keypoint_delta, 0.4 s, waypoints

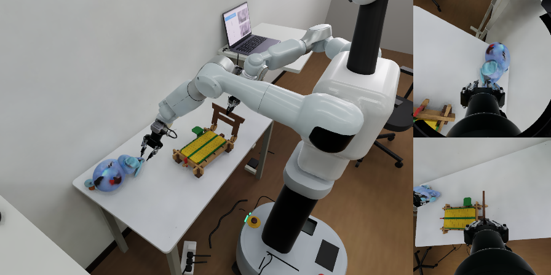R 108 787 1054, -35 94 0, 66 24 72, 8. L -295 870 824, -49 86 -12, -84 -43 34, 26. Camera 962, 0 67 74, 100 0 0

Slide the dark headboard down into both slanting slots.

R498510497504502505493498493 L500500500500500500500500499
